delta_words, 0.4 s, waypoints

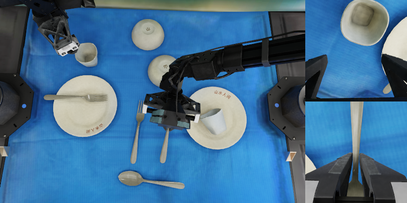R 60 618 71, -8 81 -58, -98 3 18, 7. L -228 541 311, 8 100 4, 48 0 -88, 66. Camera 678, 2 97 24, 100 -2 0

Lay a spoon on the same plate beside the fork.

R left 9 up 12 away 1 tipleft 2 close 7 L tipaway 0 open 1
